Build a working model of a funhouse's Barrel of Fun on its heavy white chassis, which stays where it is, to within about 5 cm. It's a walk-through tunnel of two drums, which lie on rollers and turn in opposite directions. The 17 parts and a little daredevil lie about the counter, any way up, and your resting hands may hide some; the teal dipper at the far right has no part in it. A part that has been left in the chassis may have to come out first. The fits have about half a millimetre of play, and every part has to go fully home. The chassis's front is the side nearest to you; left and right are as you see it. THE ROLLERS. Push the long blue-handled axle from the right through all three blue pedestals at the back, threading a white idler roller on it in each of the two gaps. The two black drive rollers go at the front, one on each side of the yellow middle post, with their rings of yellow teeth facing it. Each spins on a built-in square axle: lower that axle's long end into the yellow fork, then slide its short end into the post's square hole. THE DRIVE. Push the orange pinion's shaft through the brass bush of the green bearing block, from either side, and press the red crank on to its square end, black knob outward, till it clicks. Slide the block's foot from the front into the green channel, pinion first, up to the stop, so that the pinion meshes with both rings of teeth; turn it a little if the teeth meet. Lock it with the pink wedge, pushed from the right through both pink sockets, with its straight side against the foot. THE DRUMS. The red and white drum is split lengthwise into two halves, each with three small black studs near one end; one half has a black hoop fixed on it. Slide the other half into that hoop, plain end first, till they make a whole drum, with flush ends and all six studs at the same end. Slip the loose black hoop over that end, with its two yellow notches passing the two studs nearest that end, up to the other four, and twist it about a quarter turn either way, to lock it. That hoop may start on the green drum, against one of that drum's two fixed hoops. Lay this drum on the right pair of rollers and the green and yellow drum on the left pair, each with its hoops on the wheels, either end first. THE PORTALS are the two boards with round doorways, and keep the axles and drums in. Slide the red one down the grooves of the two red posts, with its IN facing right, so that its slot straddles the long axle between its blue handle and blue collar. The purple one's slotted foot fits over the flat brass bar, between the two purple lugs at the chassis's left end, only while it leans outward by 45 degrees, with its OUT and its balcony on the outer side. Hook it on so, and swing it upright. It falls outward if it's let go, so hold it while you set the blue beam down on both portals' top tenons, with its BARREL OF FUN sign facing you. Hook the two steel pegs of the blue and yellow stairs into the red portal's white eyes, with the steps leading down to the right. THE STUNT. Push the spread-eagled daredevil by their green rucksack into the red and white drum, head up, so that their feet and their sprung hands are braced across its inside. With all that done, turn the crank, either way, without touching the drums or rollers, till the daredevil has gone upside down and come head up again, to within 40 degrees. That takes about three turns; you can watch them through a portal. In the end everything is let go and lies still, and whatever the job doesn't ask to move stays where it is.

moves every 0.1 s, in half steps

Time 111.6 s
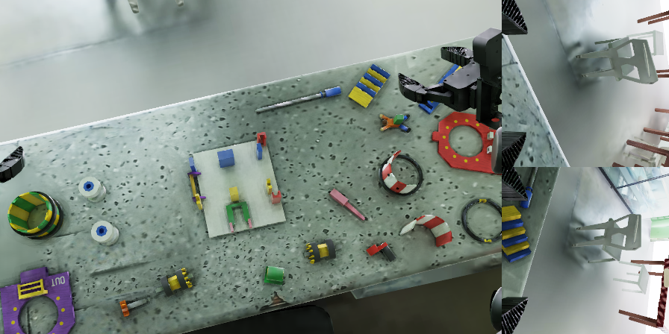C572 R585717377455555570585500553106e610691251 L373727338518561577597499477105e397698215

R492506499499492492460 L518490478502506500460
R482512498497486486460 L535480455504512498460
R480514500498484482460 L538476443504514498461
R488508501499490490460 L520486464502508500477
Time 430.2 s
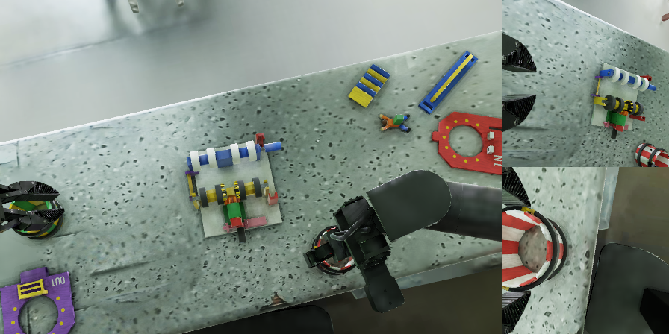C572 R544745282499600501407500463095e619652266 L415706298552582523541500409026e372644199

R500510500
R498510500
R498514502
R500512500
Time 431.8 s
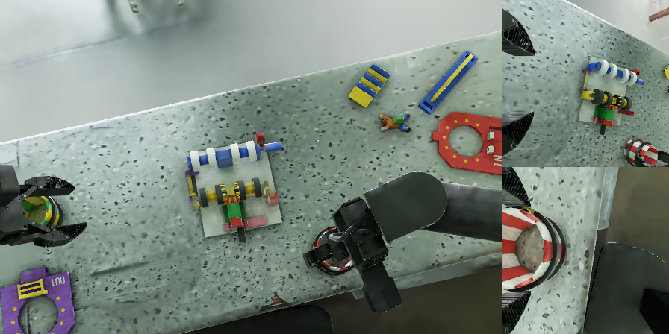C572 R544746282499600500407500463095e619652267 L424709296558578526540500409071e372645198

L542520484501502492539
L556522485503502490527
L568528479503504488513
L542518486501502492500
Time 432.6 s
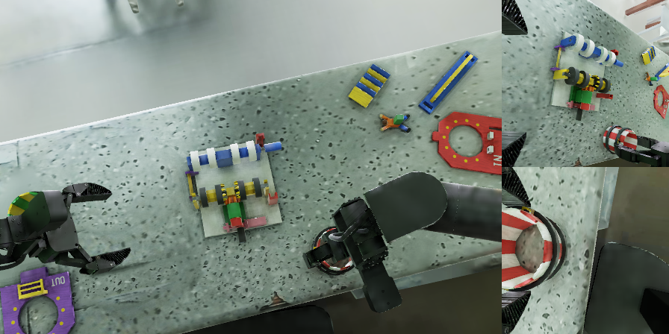C572 R544746282499600501407500463095e619652267 L445717292568568528538500408105e372647199

L544520484501502492500
L558524486503502490500
L573528477503504488500
L546518484501504492500
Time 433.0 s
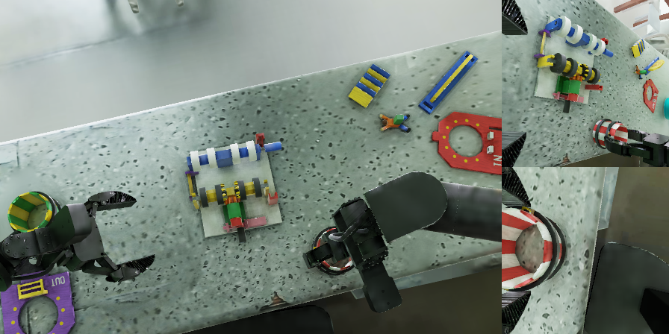C572 R544746282499600501407500463095e619652267 L456721289572563529537500407105e372649201

L544520484501504492500
L555522487503502490500
L568530479501502488500
L544518482501502492500
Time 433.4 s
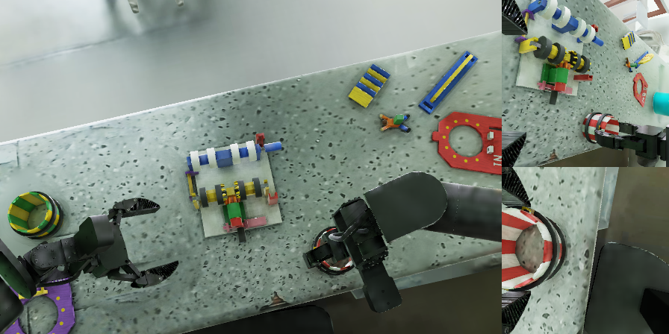C572 R544746282499600501407500463095e619652267 L467725287577557530536500407105e373651206

L544520482501502492500
L558522486503502490500
L569530477501504488500
L540520486501502492500e506526517
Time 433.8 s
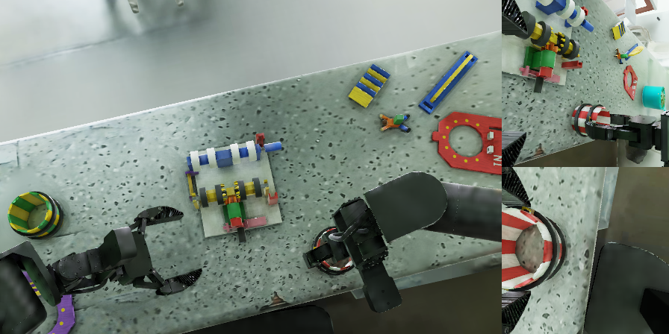C572 R544746282499600501407500463095e619652267 L478728284581551530535499406105e374655212

L540522486501502494500e507532515
L555522489505502490500
L570526481503504488500
L540520486501502492500
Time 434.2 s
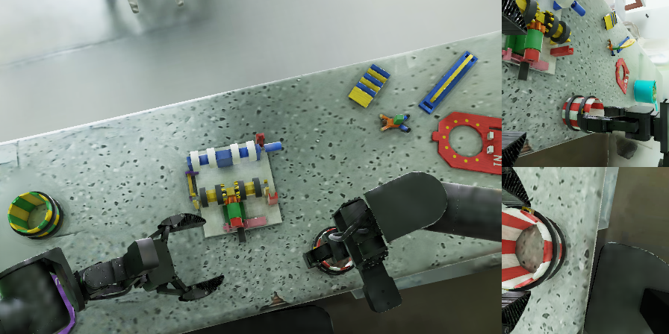C572 R544746282499600501407500463095e619652267 L488732282584545530533500406105e376662217

L540520486501502492500
L553524487503500490500
L570528479503502488500
L542520486501502494500
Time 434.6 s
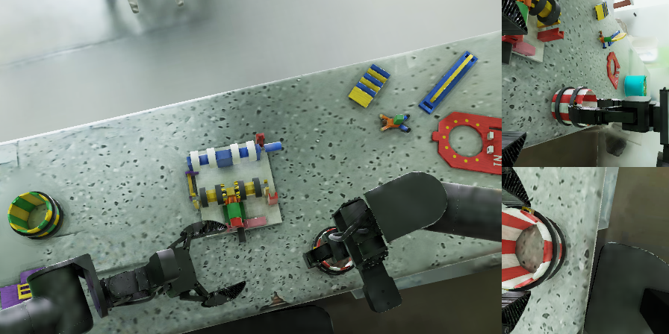C572 R544746282499600501407500463095e619652267 L499736280587538530533500406105e380669223

L542520486501502494500
L553524487503502490500
L568528479503504488500
L539520488501502494500
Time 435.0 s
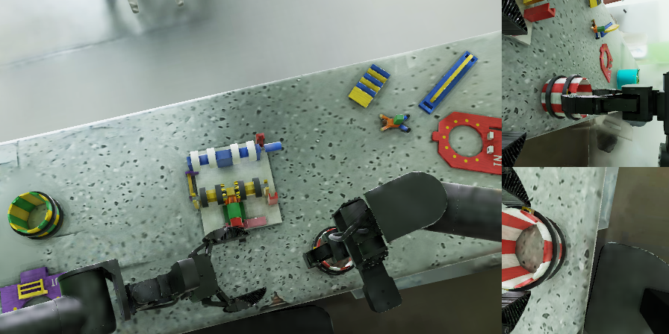C572 R544746282499600501407500463095e619652267 L509740277590532530531501405105e385677228

L541518488501502492500e526542505
L555522493503500490500e537554510
L563524490501500490500
L541516494503502494500
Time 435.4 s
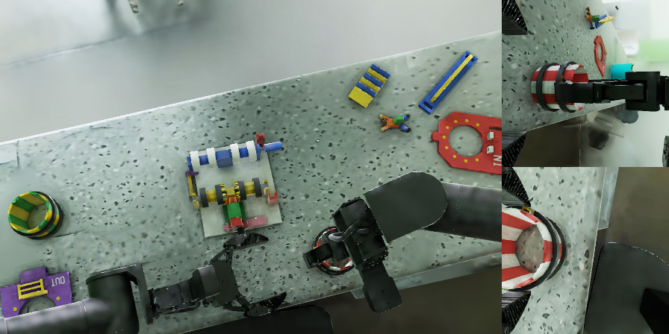C572 R544746282499600501407500463095e619652267 L520744276592526529530500405105e392685231

L532512503
L531512511
L533508509
L525508508
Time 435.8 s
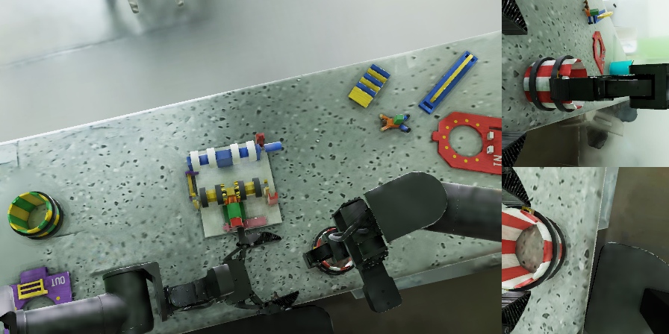C572 R544746282499600501407500463095e619652267 L526746277592526529530501405105e396689234

L519506508
L516506506
L514506505
L514504505
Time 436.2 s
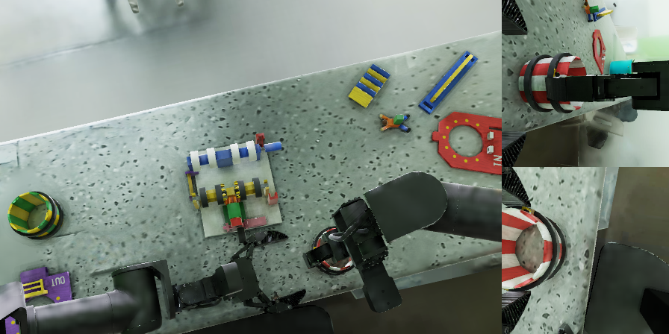C572 R544746282499600501407500463095e619652267 L529747278592526529530501405105e399691236

L514504505e510514497
L514504505e510514497
L508504503
hold
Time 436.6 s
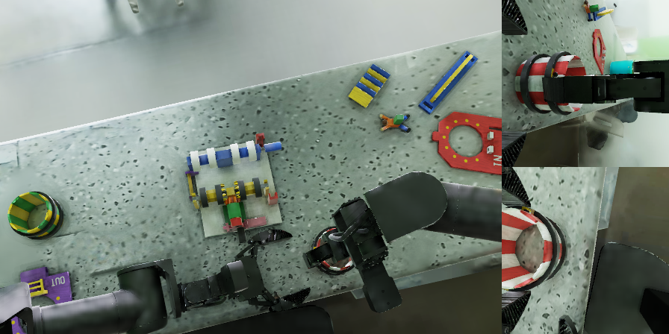C572 R544746282499600500407500463095e619652267 L531748278592526529530501405105e401693236

hold
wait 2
L529506509
L555512517
L559512518498500498500
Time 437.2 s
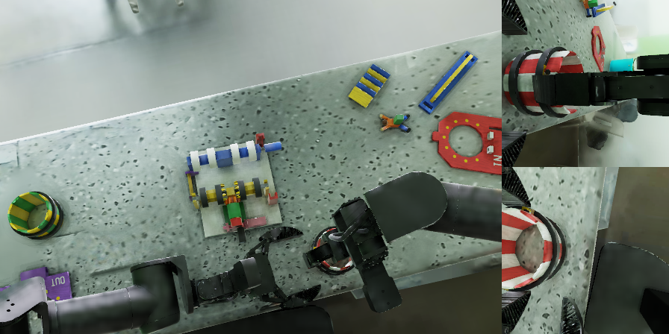C572 R544746282499600500407500463095e619652267 L538749280592525529530501405105e406695238

L543512516
L535512511
L529508509
L523508508
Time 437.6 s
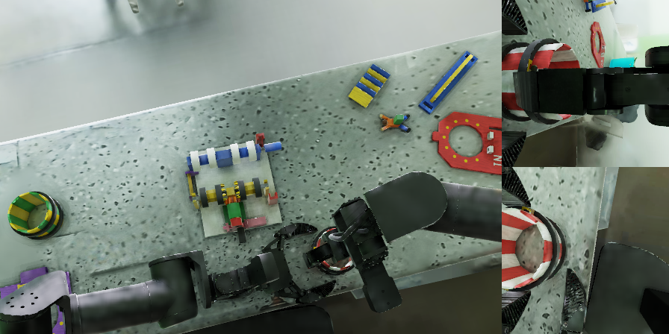C572 R544746282499600500407500463095e619652267 L545751282592525529530500404105e413698241

L517506508
L512504505
L510504505
L511506507e511510495
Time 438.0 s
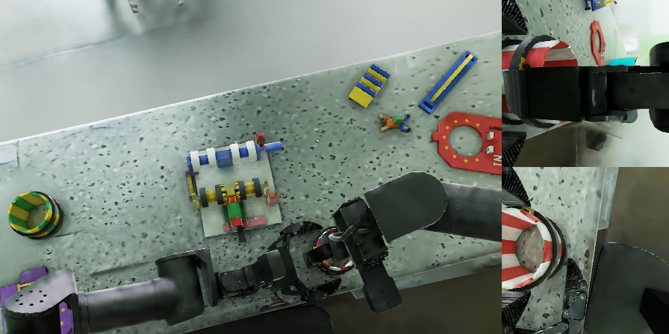C572 R544746282499600500407500463095e619652267 L548752283592525529530500405105e416699241

L514504505e513510495
L514504505
L510502505
L502502502
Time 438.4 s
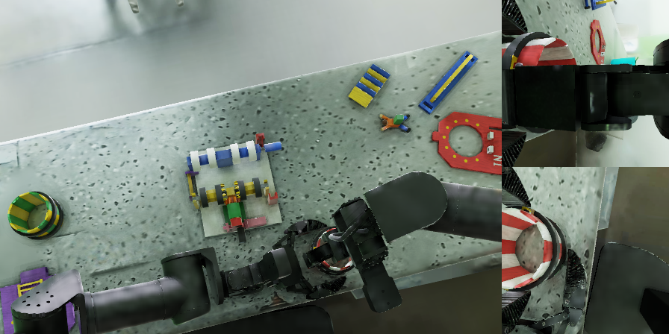C572 R544746282499600500407500463095e619652267 L550752284592525529530500405105e418701241

hold
hold
hold
L500502500500498500460
L500502500500498500460
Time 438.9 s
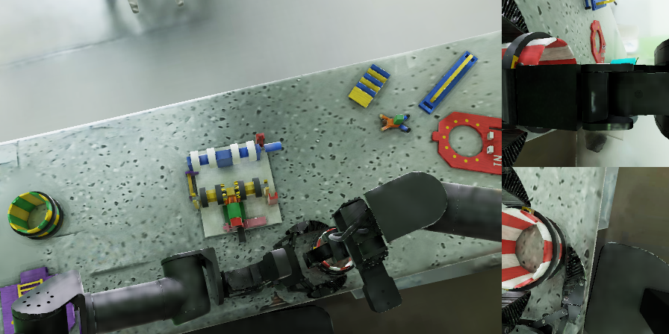C572 R544746282499600500407500463095e619652267 L550753284592525530531500405098e418701241

L500500500500500500460
L500500500500500500460
L500500500500500500460
L500500500500500500460
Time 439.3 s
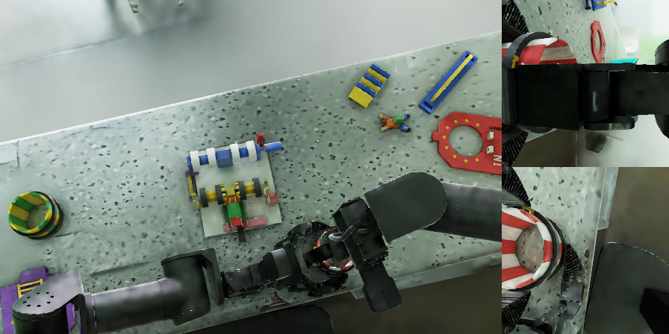C572 R544746282499600500407500463095e619652266 L550753284592525530531500405096e418701241

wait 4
R500500500500514500490
R500500500500530500490
R500500498500536500490
R500500498500536500490
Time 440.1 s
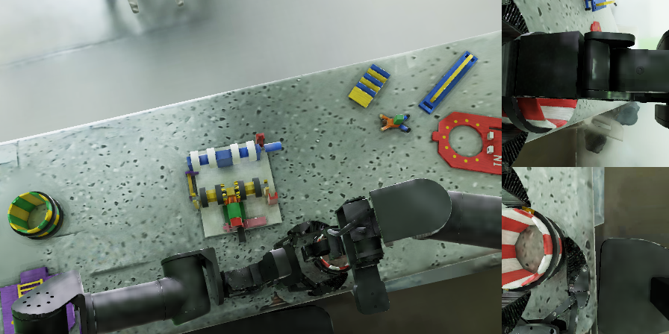C572 R544746282500600501402500483095e620653264 L550752285592525530531500405096e418701241

R500500498500534500490
R500500498500534500490
R500500498500536500490
R500500498500536500490
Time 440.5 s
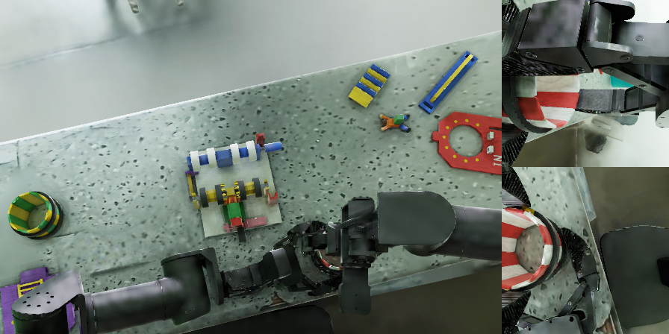C572 R544746282500600501400500509095e622654262 L550753285592525530531500405096e418701241

R500500498500534500490
R500500498500534502490
R500500500500534502490
R500500500500536500490
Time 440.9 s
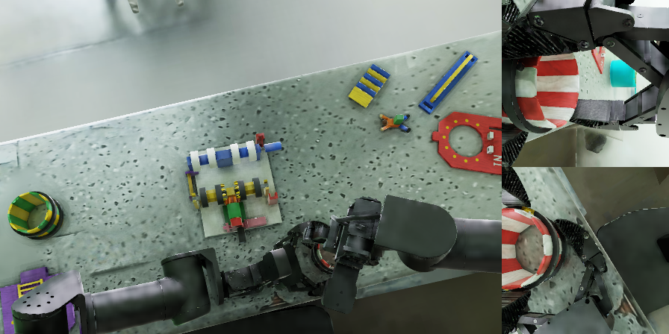C572 R544746282500600501406499534095e623655260 L550752284592525530531500405096e418701241

R500500500500536500490
R498500500500534500490
R498500500500534500490
R498500500500536500490
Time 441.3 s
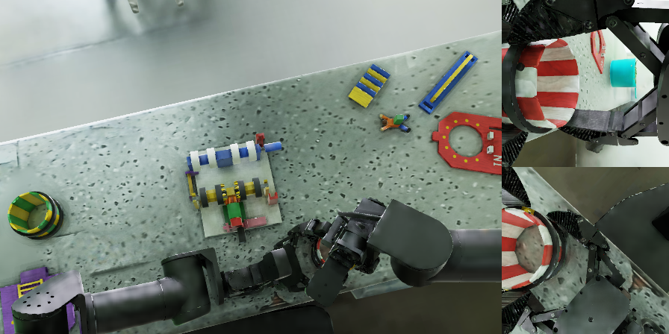C572 R544746282500600501418500557095e622657261 L550752284592525530531500405096e418701241

R498500500500536500490
R500500500500534500490e492524503
R500500500500534500490e492526503
R498500500500536500490
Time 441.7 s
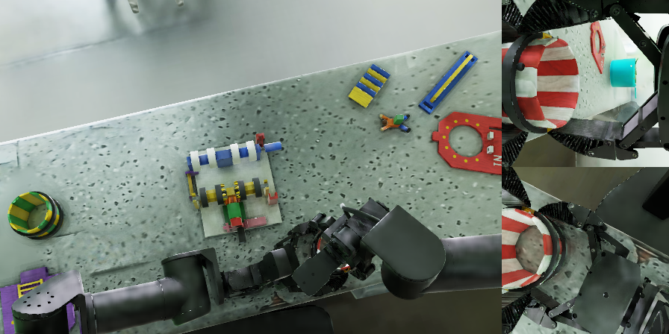C572 R544746282501600501436500577095e620661262 L550752284592525530531500405096e418701241

R498500500500536500490
R498500502500534500490
R498500502500534500490
R498500502500536500490
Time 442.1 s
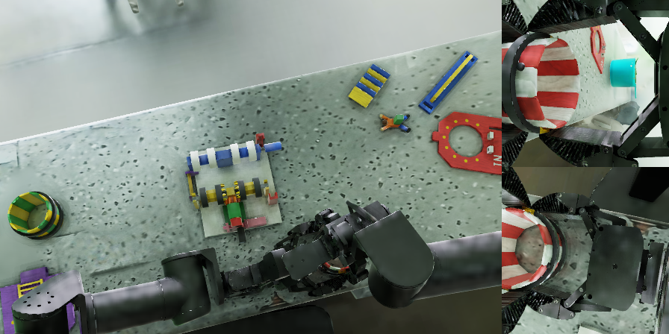C572 R544746282501600500458500591095e616665265 L550752284592525530531500405096e418701241

R498500502502520502490
hold
hold
hold
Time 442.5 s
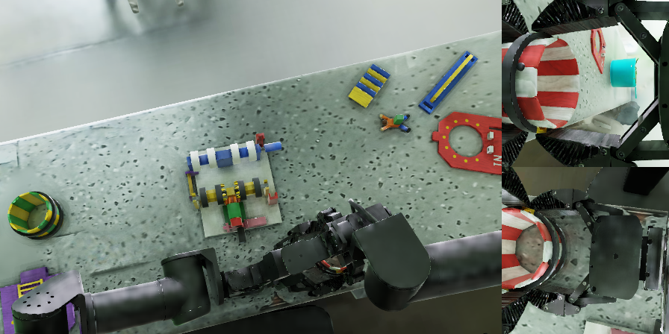C572 R544746282500600501462500593095e615666266 L550753284592525530531500405096e418701241

hold
R500500500500500500514
R500500500500500500511
R500500500500500500510
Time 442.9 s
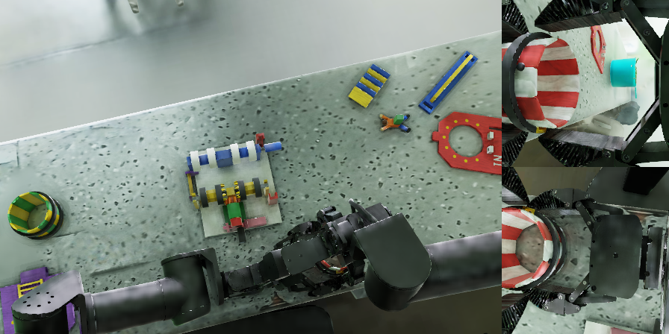C572 R544746283500600501463499593102e615666266 L550753284592525530531500405096e418701241

R500500500500500500506
hold
hold
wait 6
R500456500
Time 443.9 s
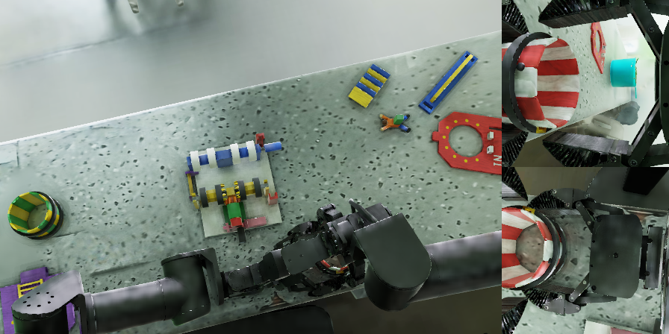C572 R544745282501600500463500593106e615666266 L550753284592525530531500405096e418701241

R500410500
R497434508
R497478510
hold
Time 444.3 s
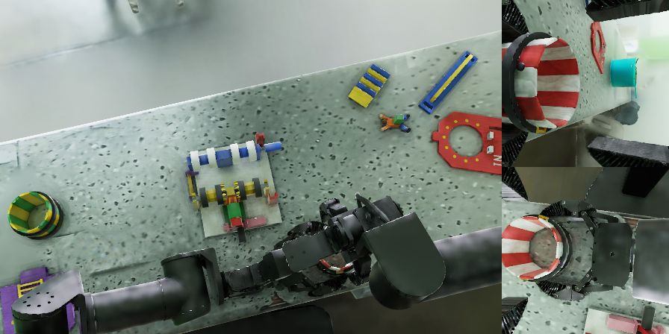C572 R544735283500600501462499593106e617661266 L550753284592525530531500405096e418701241

hold
R512484521497508508500
R524468543496514518500
R525468553500516518500
R527468553500516518500
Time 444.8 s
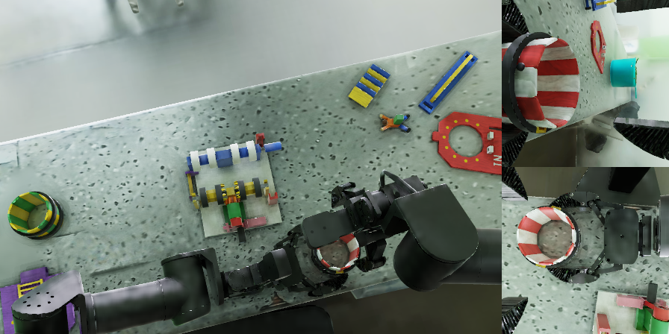C572 R547730289489599498469499595106e624657257 L550753284592525530531500405096e418701241

R529464553498518520500
R529466553500516516500
R531464557500516518500 L498464502
R534458562498520524500 L498428502500500502490
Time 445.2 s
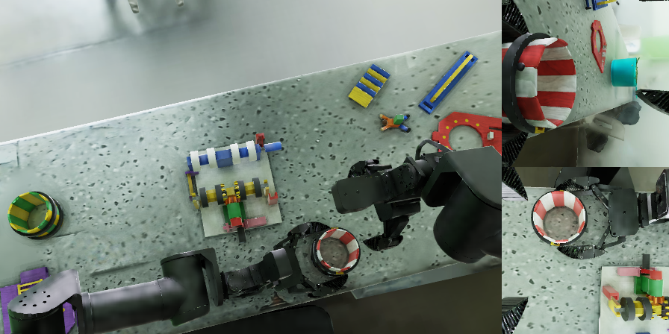C572 R552723299474596498481497598106e630649248 L550749284592527529531499405096e416700241

R545452577497524526500 L493418511490490497490
R543452575497522526500 L488432517481480492490
R541454570498522524500 L487454515478478494490
R538458566498520522500 L488460515480478494490
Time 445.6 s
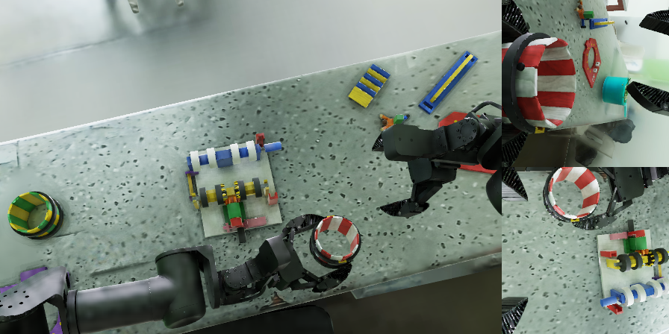C572 R559714312456590500496498600106e632643242 L547738287588528538543486411096e411697241

R527470549498514516500 L491470511484484494490e492508481
R528470547498514516500 L489470511484484494490e494510481
R527464551498516520500 L487468515480480494490
R528470547498516516500 L491468511486484495490
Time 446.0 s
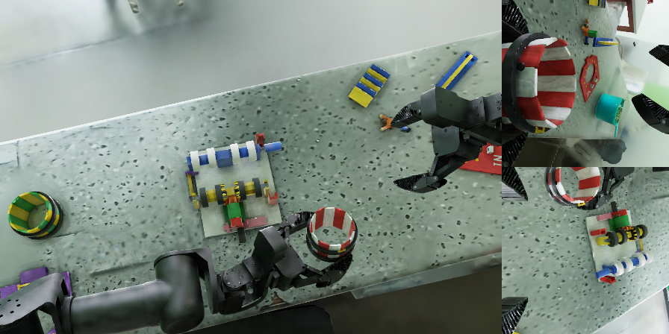C572 R564707322445583504507500600106e632642242 L545732290583531546554473420096e410698238

R516486524499508508500 L489466513484482494490
R503496506 L482464516476476494490
L482462520477474492490
L482466520477474492490
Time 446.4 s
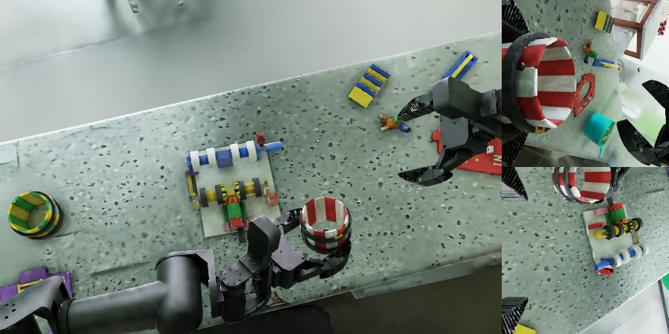C572 R566706324443582505509500600106e632642242 L541727293576536554565459436096e410699237

L482476518475472492490
L486478519477474492490
L484488519475474492490
L482490522475474492490
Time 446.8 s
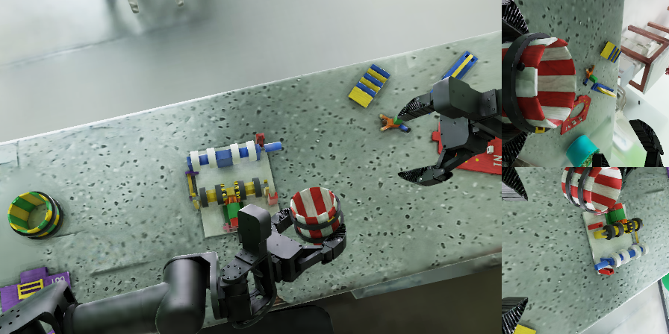C572 R566706324443582505509500600106e632642242 L537725297566544561574446460096e413702235

L482494522477474492490
L482492522477472492490e526524480
L482494520475472492490e530526481
L482494520475474492490
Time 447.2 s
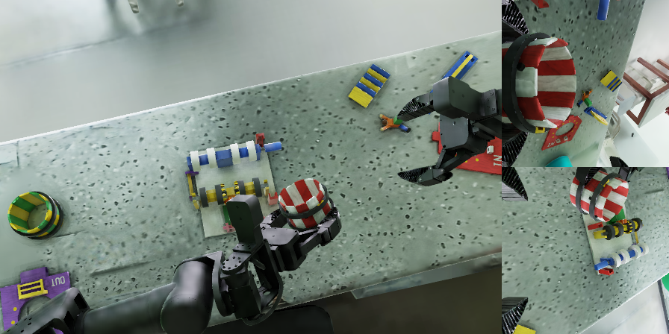C572 R566706324443582505509500600106e632642242 L532725302556553564576437486096e418706232

L482496522475474492490
L482496522475472492490
L480496522475472492490
L480496522477474492490
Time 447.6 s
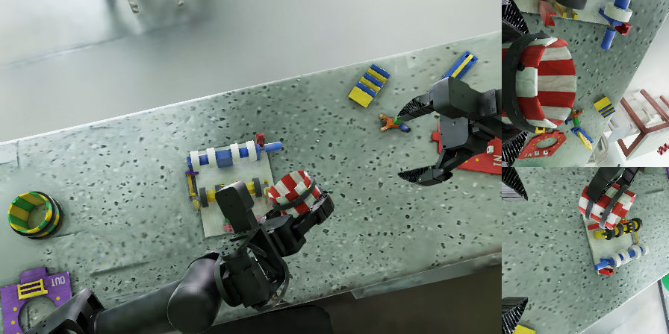C572 R566706324443582505509500600106e632642242 L528724306546562563573433513096e424709232

L480498524476472494490
L480498522475472494490
L482496522475474492490
L480498524475472492490
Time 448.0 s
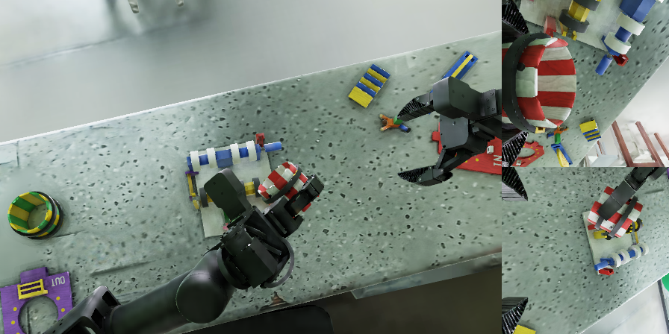C572 R566706324443582505509500600106e632642242 L524725310537572559565435539096e431710233

L480498524475472492490
L482498522475474492490e523490530
L480498522475472494490e516482540
L480496524476474494490
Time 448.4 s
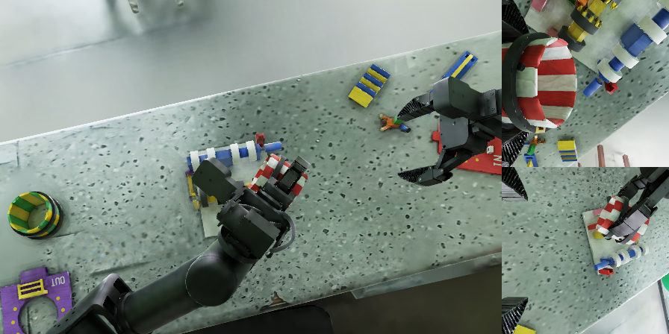C572 R566706324443582505509500600106e632642242 L519725314530581550551442563096e436708239

L484496523476474494490
L480496524476472494490e459408613
L473494530480474500490e471410596
L475496528478474498490
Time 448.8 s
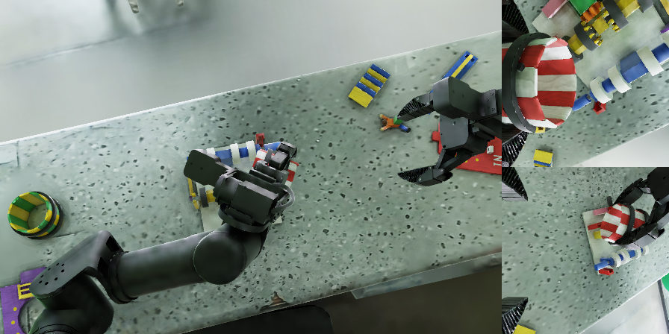C572 R566706324443582505509500600106e632642242 L515726317525589539534454582096e433695255

L477500526478474496490
L482502522476474496490
L482504520476474496490e509456535
L482502522478474494490
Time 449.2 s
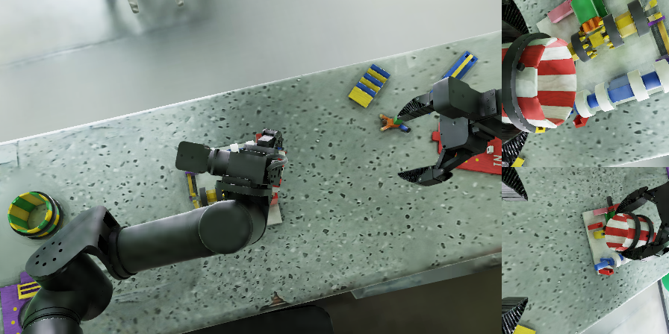C572 R566706324443582505509500600106e632642242 L511727321522594527515469594096e434686263

L482504520476472494490
L482508518475472494490e516470522
L484502521478476494490
L484500521482478496490
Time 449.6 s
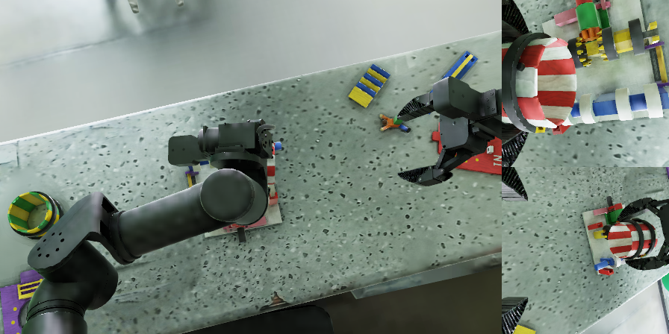C572 R566706324443582505509500600106e632642242 L508729324523596514497486599096e437682266

L488502515484482496490
L495500510492490497490
L495500508492490497490e499474514
L495502508488488497490e500468516
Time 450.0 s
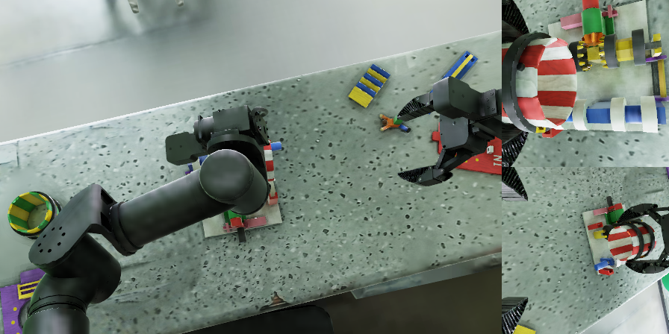C572 R566706324443582505509500600106e632642242 L507730325524597508488495599096e439679268

L487500515488486499490
L489502511488486497490
L495498506494492497490
L500496504e499488506
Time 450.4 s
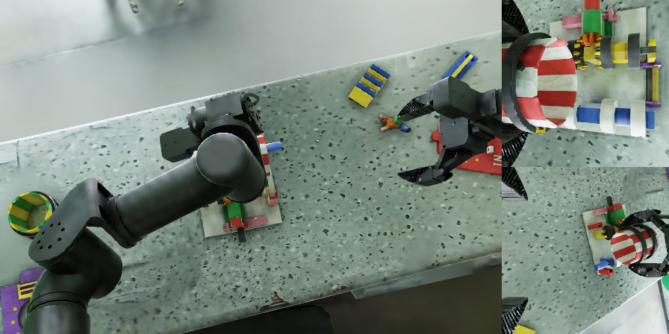C572 R566706324443582505509500600106e632642242 L505731327525597504481501598096e440676269

Le497488506
L498498504
hold
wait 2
L494504499
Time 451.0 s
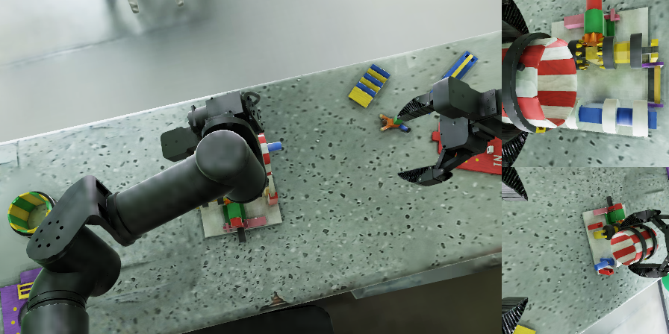C572 R566706324443582505509500600106e632642242 L505730327525597504480501598096e439675270

L492510499502500502490
L492512497
L496508498
L498508500
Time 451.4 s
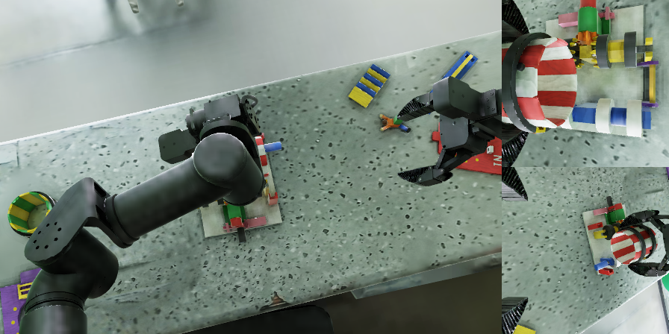C572 R566706324443582505509500600106e632642242 L504732327524597505480500598096e438676269

L500512500
L500514500
L500514500e498500500
L500514500e498500500
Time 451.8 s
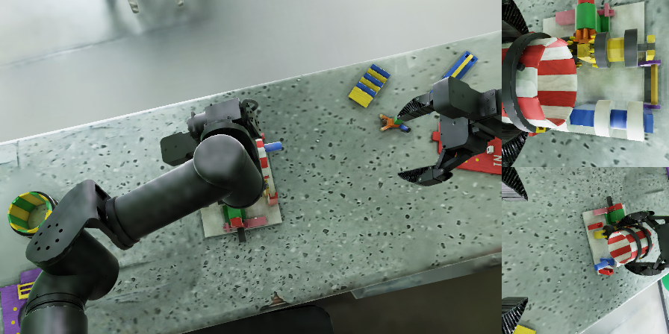C572 R566706324443582505509500600106e632642242 L504735327524597505481500598096e438677269

L498510502
L498506500
L500500500
hold
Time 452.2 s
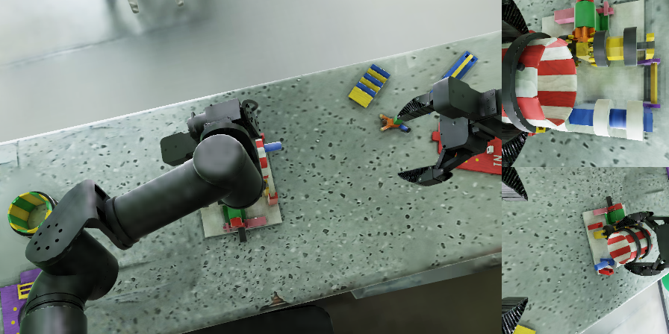C572 R566706324443582505509500600106e632642242 L504735327524597505481500598096e438677269

hold
hold
L500502500500500500514
L500502500500500500510
L500500500500500500508
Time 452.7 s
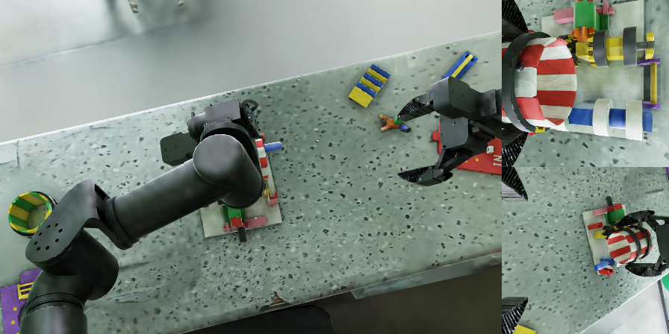C572 R566706324443582505509500600106e632642242 L504735327524597505480500598101e438677269

L500500500500500500505
hold
hold
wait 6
L488456497
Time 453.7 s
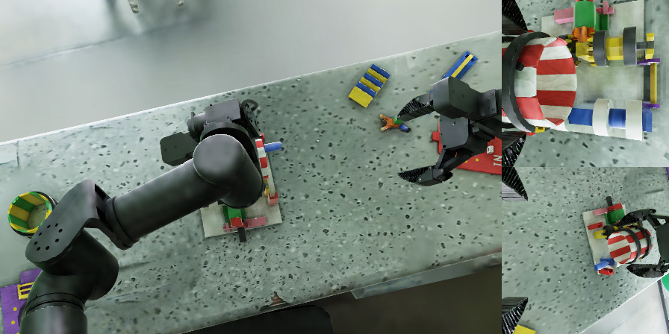C572 R566706324443582505509500600106e632642242 L503734327524597504480501598105e437676269

L476410494
L472406501506508501500
L472428501508514503500
L468466495510524505500
